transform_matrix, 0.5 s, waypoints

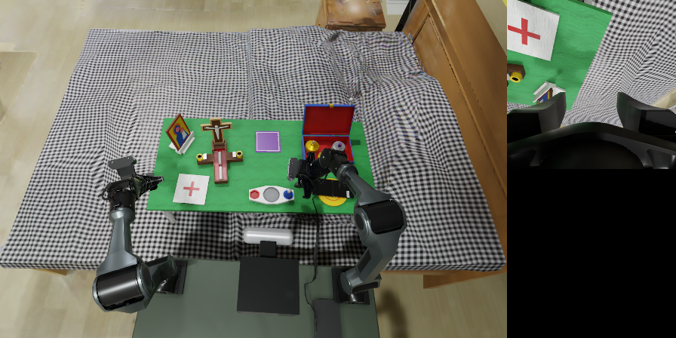R 341 -133 377, 12 31 -94, -99 13 -9, 29. L 264 397 459, 49 18 -85, -34 94 0, 61. Camera -138 21 1347, 47 1 -88, 5 -100 2
right matrix: -0.091 -0.988 0.123 0.341 -0.942 0.125 0.312 -0.133 -0.323 -0.088 -0.942 0.377; gripper: 0.029
left matrix: -0.799 -0.344 0.493 0.264 -0.292 0.939 0.182 0.397 -0.526 0.002 -0.851 0.459; gripper: 0.061

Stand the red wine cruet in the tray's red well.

right matrix: -0.372 -0.802 0.468 0.383 -0.828 0.515 0.224 -0.156 -0.420 -0.304 -0.855 0.386; gripper: 0.034
left matrix: -0.798 -0.345 0.494 0.264 -0.293 0.939 0.182 0.397 -0.526 0.001 -0.850 0.460; gripper: 0.062
